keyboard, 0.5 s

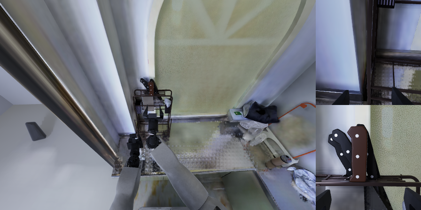R -27 504 467, 0 -34 94, 100 0 0, 72. L -165 752 405, -13 26 96, 99 1 13, 41. Base. Camera 938, 0 72 69, 100 0 0

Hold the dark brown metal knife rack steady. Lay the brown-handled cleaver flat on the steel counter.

R> x1 L> x1 B 24 -6 1.1
